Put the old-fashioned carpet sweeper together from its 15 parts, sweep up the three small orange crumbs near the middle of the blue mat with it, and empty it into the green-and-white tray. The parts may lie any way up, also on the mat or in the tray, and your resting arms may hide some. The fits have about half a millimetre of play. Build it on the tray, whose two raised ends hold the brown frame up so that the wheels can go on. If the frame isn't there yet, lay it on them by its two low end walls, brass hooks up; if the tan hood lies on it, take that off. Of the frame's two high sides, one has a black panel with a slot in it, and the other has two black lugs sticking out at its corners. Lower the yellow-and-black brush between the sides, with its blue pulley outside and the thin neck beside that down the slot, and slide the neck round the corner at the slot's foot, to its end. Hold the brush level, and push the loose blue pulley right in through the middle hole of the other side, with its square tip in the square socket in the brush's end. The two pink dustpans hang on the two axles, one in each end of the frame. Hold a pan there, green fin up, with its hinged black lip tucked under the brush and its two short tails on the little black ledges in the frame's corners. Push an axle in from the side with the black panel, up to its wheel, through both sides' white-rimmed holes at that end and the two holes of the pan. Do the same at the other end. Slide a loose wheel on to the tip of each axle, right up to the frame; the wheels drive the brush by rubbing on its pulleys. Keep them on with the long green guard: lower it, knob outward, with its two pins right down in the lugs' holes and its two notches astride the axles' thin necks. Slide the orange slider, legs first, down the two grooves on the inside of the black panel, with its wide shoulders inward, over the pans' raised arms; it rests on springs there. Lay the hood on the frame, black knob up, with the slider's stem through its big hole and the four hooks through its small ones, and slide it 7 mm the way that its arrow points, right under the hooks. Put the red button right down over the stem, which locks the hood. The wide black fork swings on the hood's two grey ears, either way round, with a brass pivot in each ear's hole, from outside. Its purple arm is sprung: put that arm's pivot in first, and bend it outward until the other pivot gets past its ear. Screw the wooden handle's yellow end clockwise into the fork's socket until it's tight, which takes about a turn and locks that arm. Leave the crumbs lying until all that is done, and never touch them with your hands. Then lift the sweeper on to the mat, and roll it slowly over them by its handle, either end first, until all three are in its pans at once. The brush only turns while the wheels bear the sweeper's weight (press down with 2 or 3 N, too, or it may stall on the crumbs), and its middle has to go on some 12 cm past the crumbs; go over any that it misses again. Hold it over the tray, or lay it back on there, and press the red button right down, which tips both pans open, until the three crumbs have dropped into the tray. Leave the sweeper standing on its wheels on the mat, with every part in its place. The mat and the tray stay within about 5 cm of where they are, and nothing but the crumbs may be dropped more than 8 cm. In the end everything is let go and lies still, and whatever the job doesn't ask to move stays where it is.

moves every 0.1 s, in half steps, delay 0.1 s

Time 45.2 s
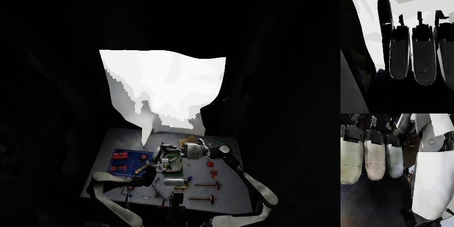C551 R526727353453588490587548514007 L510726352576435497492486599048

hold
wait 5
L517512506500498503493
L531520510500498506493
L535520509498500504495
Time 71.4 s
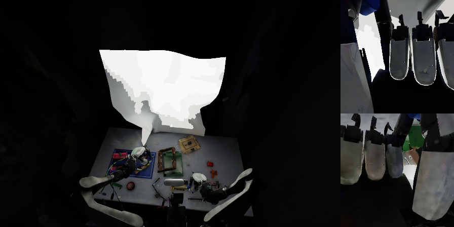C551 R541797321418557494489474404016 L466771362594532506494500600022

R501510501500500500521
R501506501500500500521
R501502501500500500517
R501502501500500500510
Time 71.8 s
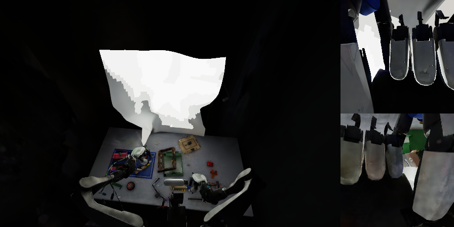C551 R540798321418557494489474404022 L466771362594532506494500600022

R501502499500500500507
R501502499500500500506
R501502499500500500505
R501500501500500500505
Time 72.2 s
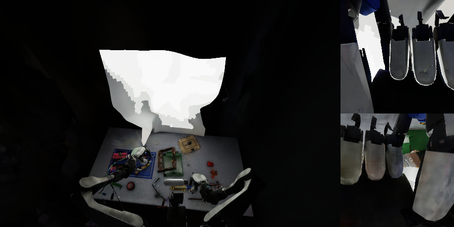C551 R541798321418557494489474404026 L466771362594532506494500600022

R500500500500500500505
R501500501500500500505
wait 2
R503460503501498499500
R501420504503496497500
R508406517510486493500
R516414526516478488500
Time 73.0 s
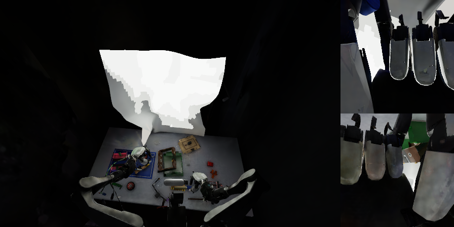C551 R541788322419558491493476403027 L466771362594532506494500600022

R525434531518476484500
R527444535519476483500
R522454534519476483500
R517458533519476485500
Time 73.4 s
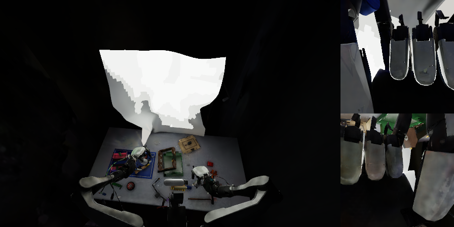C551 R545779327428568486506487401027 L466771362594532506494500600022

R511460530518474487500
R508464530516474485500
R506466530516476485500
R501466528518474487500
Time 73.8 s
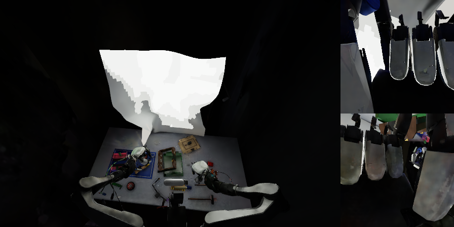C551 R547771333440578482526498404027 L466771362594532506494500600022

R499466528518474487500
R500466530518476487500
R497466532518476487500
R496468531519476485500
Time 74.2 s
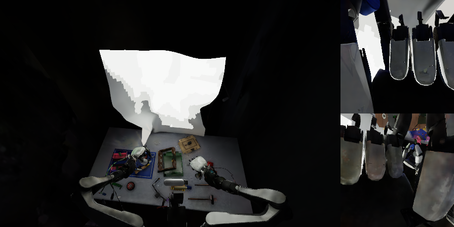C551 R546766338450585482542506409027 L466771362594532506494500600022

R492470529519474485500
R490472528519474485500
R490474528518476484500
R490476528518476484500
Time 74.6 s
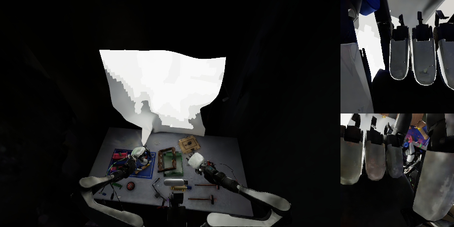C551 R546760345465593488560512421027 L466771362594532506494500600022

R486476526516476485500
R486478526515476484500
R482480525516476482500
R479482522515474484500
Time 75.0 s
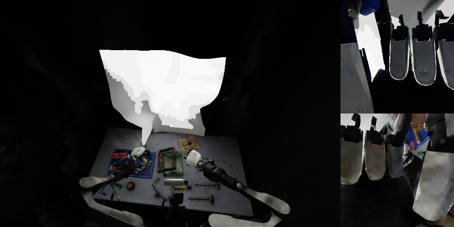C551 R544755350478598495573513433027 L466771362594532506494500600022

R475486517515472484500
R472488517513470485500
R472490514512470486500
R472492514512472486500
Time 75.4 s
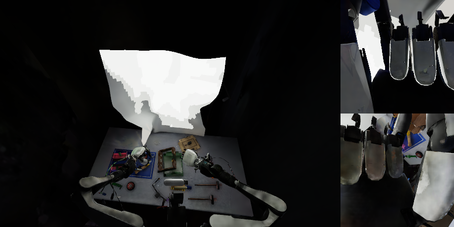C551 R540753354491600502584509447027 L466771362594532506494500600022

R471496513512474484500
R468498510512472481500
R466500510511472479500
R466502510510474478500
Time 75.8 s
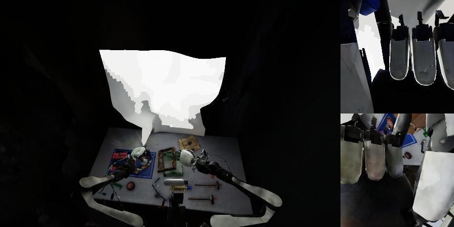C551 R535752357504599512594500466027 L466771362594532506494500600022

R466506510510474478500
R464510508508474476500
R461514508508476476500
R457514509508476476500
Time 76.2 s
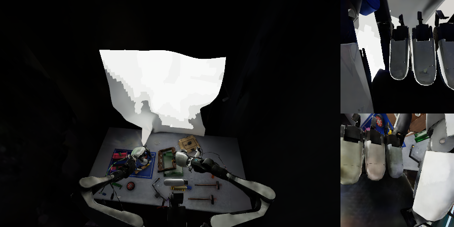C551 R530754359518596520597486480027 L466771362594532506494500600022

R451520509508476473500
R447524507508476473500
R435532503507478475500
R434538498504480478500
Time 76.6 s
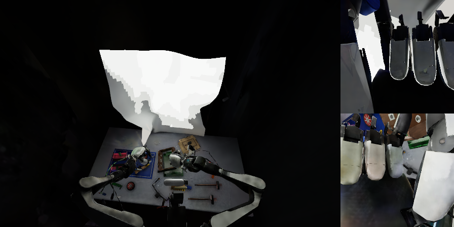C551 R523757362530591529595471491027 L466771362594532506494500600022

R442532496502482482500
R454528494501488489500
R464526493499492493500
R471526492499494493500
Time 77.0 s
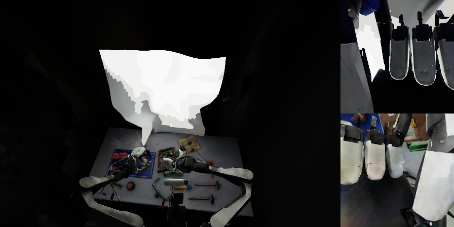C551 R513763362536587534592462499027 L466771362594532506494500600022

R476520492499494493500
R479516492499494496500
R482512495
R486512496500498497500
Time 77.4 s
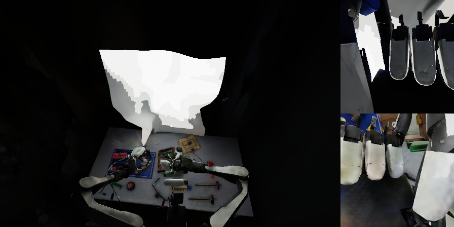C551 R509766361539585535591458502027 L466771362594532506494500600022

R486512496499496496500
R485512492
R487510495
R493506495
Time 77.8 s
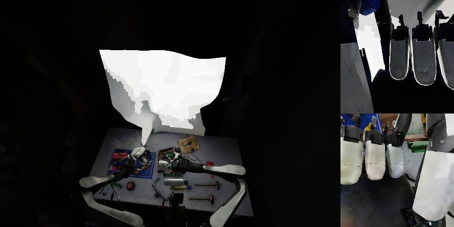C551 R507768360540585535590457503027 L466771362594532506494500600022

R497504497
R499502499
hold
hold
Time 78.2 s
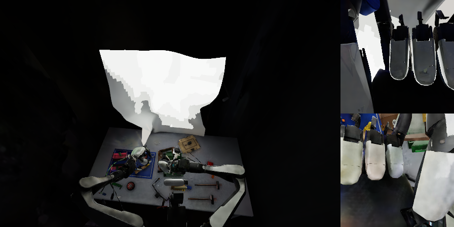C551 R507769360540585535590457503027 L466771362594532506494500600022

hold
R506516503500498500494
R508528506500498500494
R512532510
R511526509
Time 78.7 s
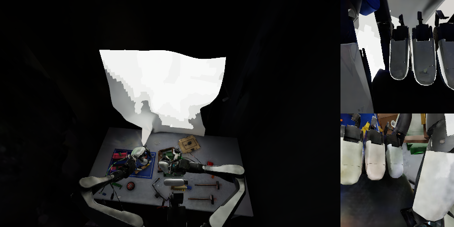C551 R508773361540585536590456504027 L466771362594532506494500600022

R508520509
R505514506
R504514504500500500495
R504514504500500500495
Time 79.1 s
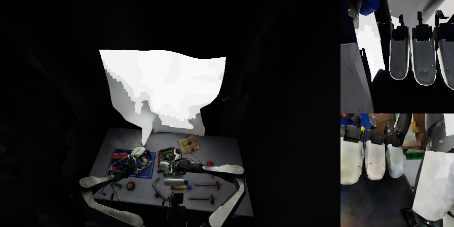C551 R509776363540585536590456504025 L466771362594532506494500600022

R506516503
R506514503
R503508503500500500480
R500502503500500500480
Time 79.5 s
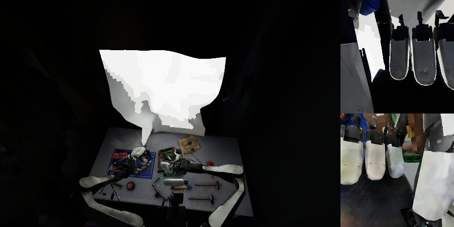C551 R510778363540585536590456504018 L466771362594532506494500600022

R499500501500500500489
hold
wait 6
R501470501
R503438500
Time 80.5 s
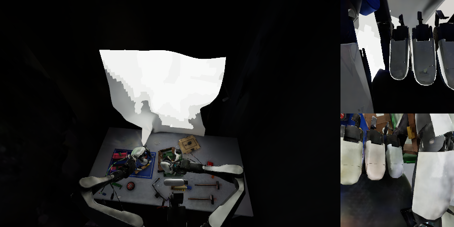C551 R510778363540585534589456504007 L466771362594532506494500600022

R505418506506504503497
R510410517510508508497
R524442529514516512497
R536472540518524516497
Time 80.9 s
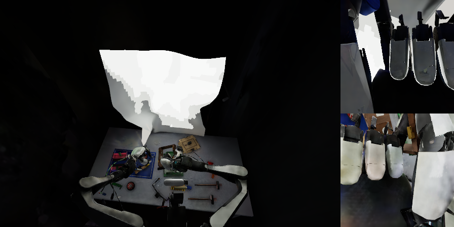C551 R511764365539585535591459497007 L466771362594532506494500600022

R542490540517524522497
R544496533517522525497
R537500517514510530497
R528502501513498535497
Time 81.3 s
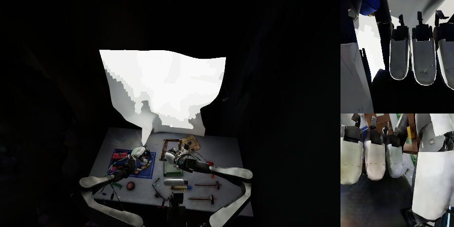C551 R519763371532587538594474480007 L466771362594532506494500600022

R524508476504486534497
R525512456499476528497
R521512449493476522497
R516508455492480512497
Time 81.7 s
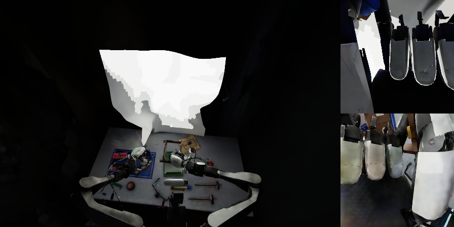C551 R523767365508592539599496490007 L466771362594532506494500600022

R510504464494484505497
R506502471496488504497
R504500475497490506497
R505504482497492503497
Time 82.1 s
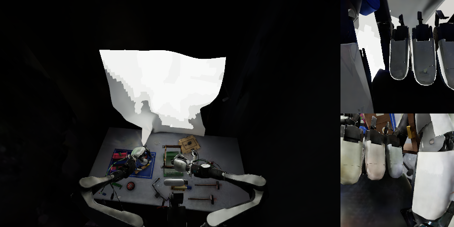C551 R524768360502593536600499498007 L466771362594532506494500600022

R505508487499494501497
R503508492500494500497
R502510490
R503508492499496501497
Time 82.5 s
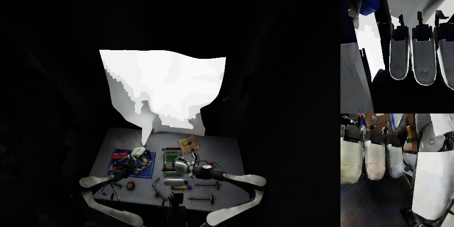C551 R525770357500594535600499503007 L466771362594532506494500600022

R502508493
R500502497
hold
R499496499
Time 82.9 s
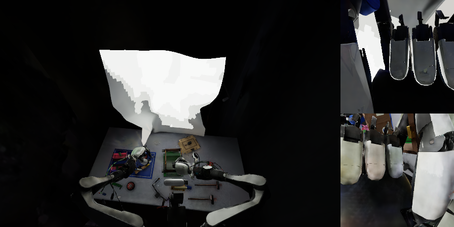C551 R526771356500594534600499504007 L466771362594532506494500600022

R497496500
hold
hold
R497506500500498500497
R496514501
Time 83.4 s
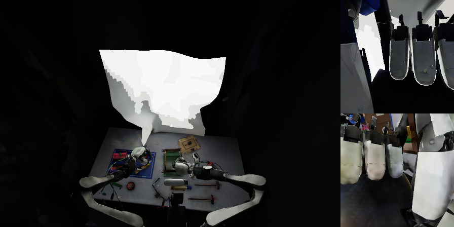C551 R525771356499594534600499504007 L466771362594532506494500600022

R497520503
R497516500500498500497
R497514500
R500516500
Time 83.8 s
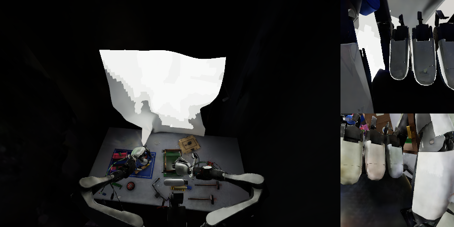C551 R525773357499594535600499505007 L466771362594532506494500600022

R500518500
R500518500
R499512499
R499506499
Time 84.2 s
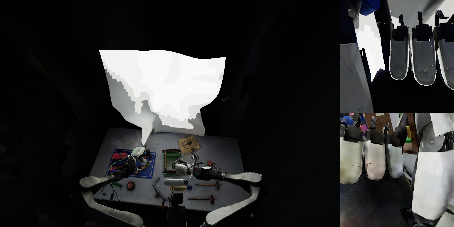C551 R525776357499594535600499505007 L466771362594532506494500600022

R500502500
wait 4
R500508500
R500514500
R500512500
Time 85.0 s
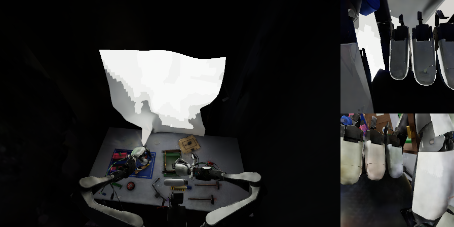C551 R525778357499594535600500505007 L466771362594532506494500600022

R499510499
R499510499
R500510500500498500522
R500506500500498500522
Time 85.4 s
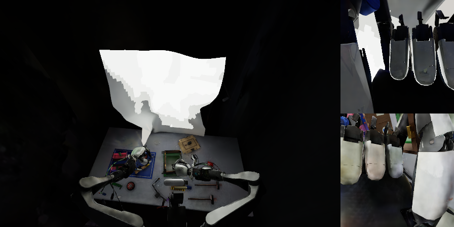C551 R525779357498594535600500505007 L466771362594532506494500600022

R500502500500500500515
R503502500499502499510
R503502500499500499508
R503502500499500499506
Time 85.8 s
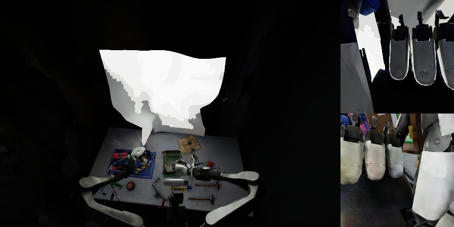C551 R525779357498594535600500506018 L466771362594532506494500600022

R503500500500500500505
R501500501500502500505
R500502500500500500505
hold
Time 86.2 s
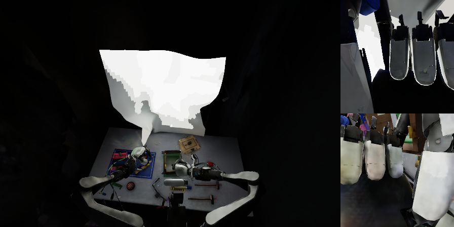C551 R525779357498594535600500506019 L466771362594532506494500600022

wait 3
R505460493500502500500
R511420485499504501500
R533418486494516508520
R557446489487526512519
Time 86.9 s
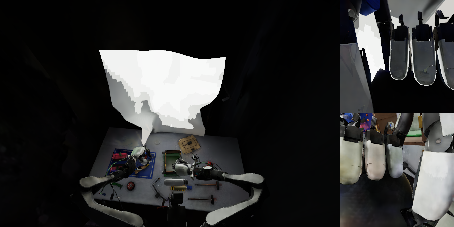C551 R526769354496595532600503503023 L466771362594532506494500600022

R566478486481530512516
R563490489481530512510
R552498485481528512507
R545500484482528513506
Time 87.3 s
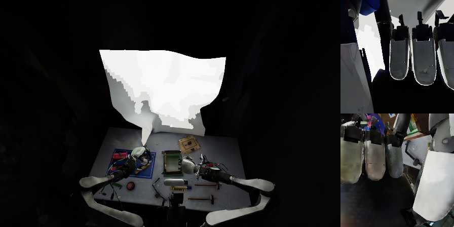C551 R537767353493598520598510482033 L466771362594532506494500600022

R539500481481528515505
R538502479480528513505
R532502479480528513505
R531504480481528512500
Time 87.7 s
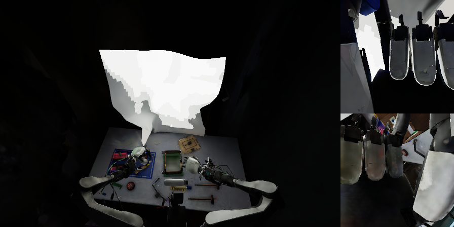C551 R545768350485599507589517458035 L466771362594532506494500600022

R527506479481526512500
R525508477481526512500
R521508476480528513500
R517508474480528513500
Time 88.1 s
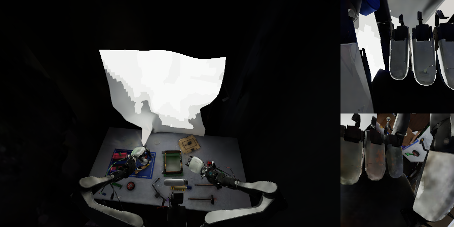C551 R550769346476597497577517439035 L466771362594532506494500600022

R514510474481528515500
R511512474481528515500
R508512473480528513500
R506512473480526513500
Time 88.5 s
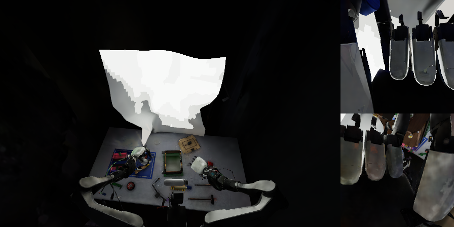C551 R552771342465593490562515423035 L466771362594532506494500600022

R501514472480526513500
R500518470480526513500
R496518469480526513500
R493518469478528515500
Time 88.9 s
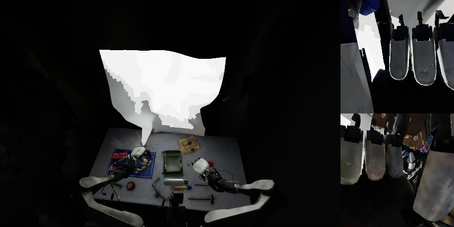C551 R553774338454588486545509411035 L466771362594532506494500600022

R489520467479526516500
R486520467481526515500
R485522465478528515500
R479522465478526515500
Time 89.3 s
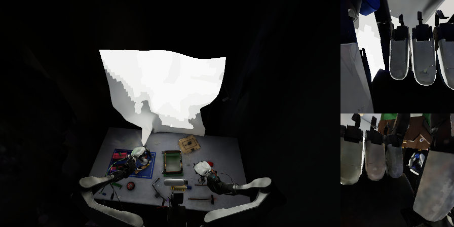C551 R553777333442580485524499403035 L466771362594532506494500600022

R476524465478526515500
R475526463479526516500
R469526463481524515500
R469524466482522513500
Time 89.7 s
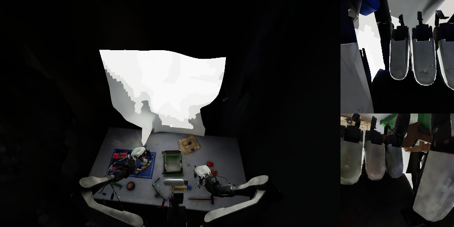C551 R549782326431571487503485401035 L466771362594532506494500600022

R472518472487516509500
R474514478490510507500
R477512483493508507500
R477510486493508507500
